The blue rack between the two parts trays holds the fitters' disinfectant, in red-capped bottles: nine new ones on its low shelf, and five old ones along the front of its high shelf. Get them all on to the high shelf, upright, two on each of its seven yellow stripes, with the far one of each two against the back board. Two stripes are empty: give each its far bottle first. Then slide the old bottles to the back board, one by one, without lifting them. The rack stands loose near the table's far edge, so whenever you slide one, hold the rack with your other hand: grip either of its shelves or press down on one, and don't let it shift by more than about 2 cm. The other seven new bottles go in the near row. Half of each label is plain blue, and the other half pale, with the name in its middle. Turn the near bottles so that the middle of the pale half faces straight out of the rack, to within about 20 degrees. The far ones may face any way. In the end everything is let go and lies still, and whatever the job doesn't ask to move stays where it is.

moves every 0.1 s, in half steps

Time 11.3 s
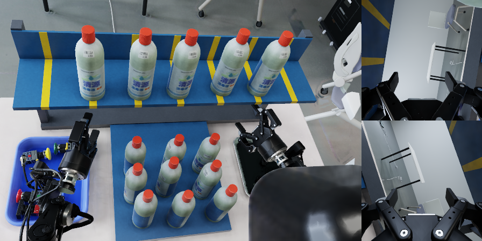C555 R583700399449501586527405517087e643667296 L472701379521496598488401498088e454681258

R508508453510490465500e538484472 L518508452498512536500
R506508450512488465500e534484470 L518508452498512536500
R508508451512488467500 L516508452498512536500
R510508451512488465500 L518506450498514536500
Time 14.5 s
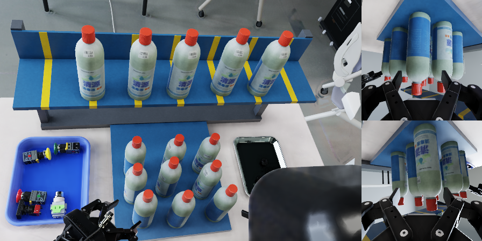C555 R579707330426547549442493419080e665632276 L503707317559549564575498434076e429643237

R492504485505494493500 L511500491503506506500
R495502491502496496500 L507502495
R497504492502496496500
R495504489505496495500
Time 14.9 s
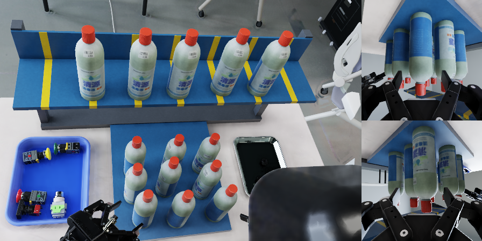C555 R578708328427548548444498417080e665632276 L504707316559549564573500432076e429643237

R494504487505496493500
R495504489 Le497492510
R497502496 Le497492510
hold
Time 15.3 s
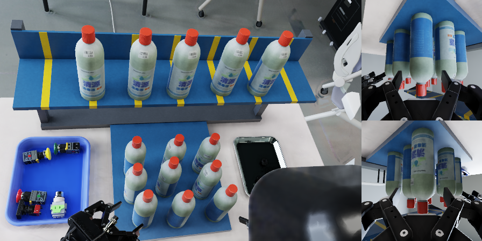C555 R577708327427549548446501416080e665632276 L504708316559549564573500432076e428642238

hold
hold
hold
hold
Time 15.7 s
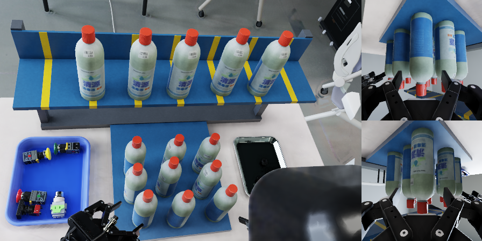C555 R577708327427549548446501416080e665632276 L504708316559549564573500432076e428642238

hold
hold
R483510508 L514510514
R465520520 L529520528
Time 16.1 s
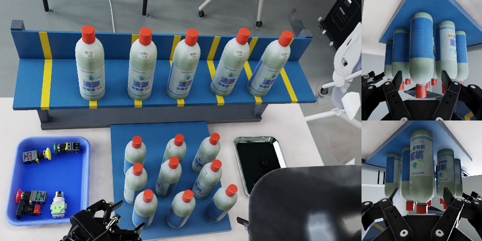C555 R575710328428550547445500416080e664635277 L506709318559550564573500432076e429645239

R450524530 L538526539
R450522532 L538526539
R463514524 L529518530
R471510521 L523514523e508524533
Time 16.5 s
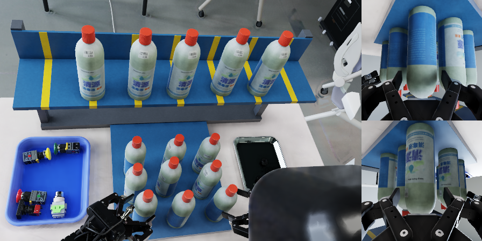C555 R567715332427550547446500416080e662645283 L512714324559549564574500432076e432656244

R475512521 L520516521e506518537
R484506514 L512510514
R493500507502500502464 L505502507500502500468
R499498506502500500464 L502502502500500500468
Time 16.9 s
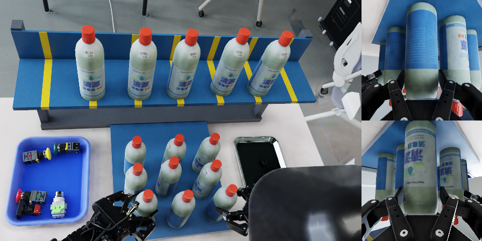C555 R565716334427549547446500416063e660648285 L514715326559549564573500432062e433658248

R500498504500500500476 L502502500500500500479
R500498502500500500487 L500502500500500500486e497496508
R500492502500500500487 L500496500500500502486e495488511
R500484502500500500487 L500488500500500502486
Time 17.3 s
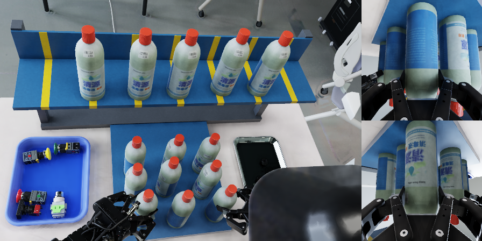C555 R565716334428550547445500416058e660647285 L514715326559550564573500432058e432657249

R500466502 L500470500
R498450504 L502454502
R495464505 L503462504
R497482506 L503482504
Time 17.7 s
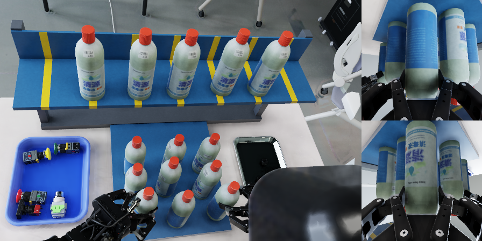C555 R565711334428550547445500416058e661644284 L514710326559550563573500432058e431654249

R498492504 L501492504
R498492504 L501492504
R498492504 L503492504
R498492504 L503492504
R498492502 L504492502
R498494502 L502494500
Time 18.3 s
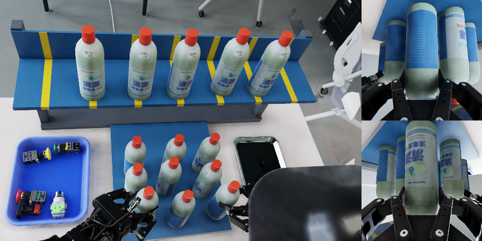C555 R565710335427550547445500416058e661643284 L514709326559550564573500432058e431653249

hold
hold
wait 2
R515482508 L481484490
R533464514 L460470479500504500490
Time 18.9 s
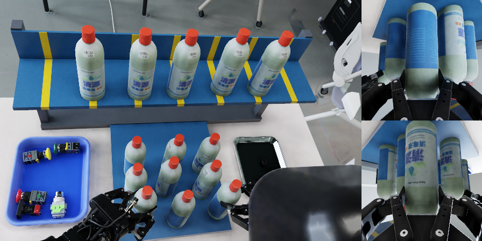C555 R566708335427550547446499416058e662641283 L512707325560549564573500432058e429649248

R546440540 L433450486
R552426557 L413438499
R545416574 L412424524
R536416581 L419422536
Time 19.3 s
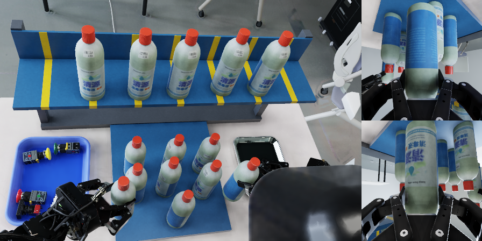C555 R575693346427550546446498416058e664630280 L497693326561549562572498431058e426629244

R525410580504504499490 L431416554
R519406579504504499490 L440414561501496504490
R515402572504504500490 L452406567504492502490
R516398570504506500490 L456404565504492502490
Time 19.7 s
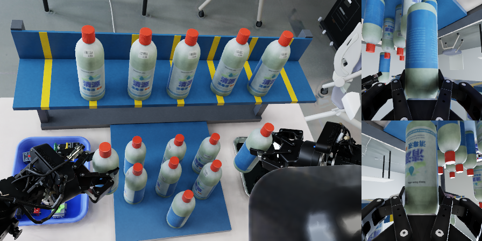C555 R579675361428550549444499417058e663626281 L487675338559550564574499433058e427620243

R517396560502506500490 L460400562502492502490
R519392555502508500490 L459394557502490502490
R529390546502510500490 L460388549504488500490
R535388541504510502490 L456388545504486500490
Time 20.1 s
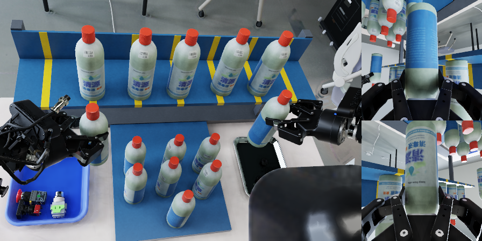C555 R584654370431551552439500421058e662624284 L479655348553550568579499438058e427618245

R544392540504512502490 L450392544504484500490
R551396543502516500490 L446392546504484500490
R552406557502520500490 L437402553502482498490
R550416571502520502490 L432410562504478499490
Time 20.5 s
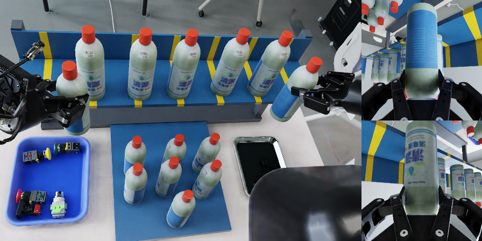C555 R594635380439550561430501429058e660622287 L467636357544551574586500449058e427621251

R538444571502518502490 L440436561504480499490
R524464567502516502490 L453456557504484499490
R518482565498514502490 L455474553500486498490
R515488544498510502490e481478522 L469480537500490498490e507484525
